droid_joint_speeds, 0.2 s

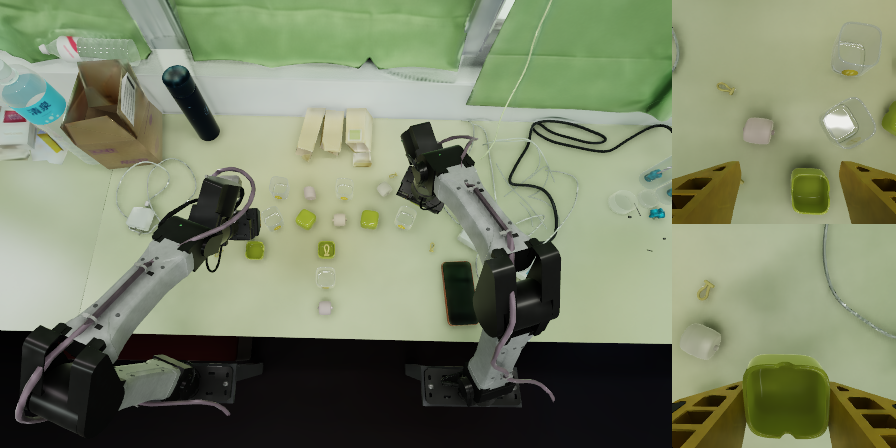R joints 16 117 94 -58 9 43, 414 -210 94, 19 -10 -98, -45 -89 0, 44. L joints -20 88 58 -33 -9 -19, 350 211 114, 48 1 -88, 2 -100 0, 61. Camera 70 -26 903, 32 1 -95, 1 -100 -1

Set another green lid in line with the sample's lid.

[0.20, -0.44, -0.68, 0.24, -0.06, -0.28, 0.68, 0.38, 0.51, 0.60, -0.53, 0.20, 0.43, 0.40]
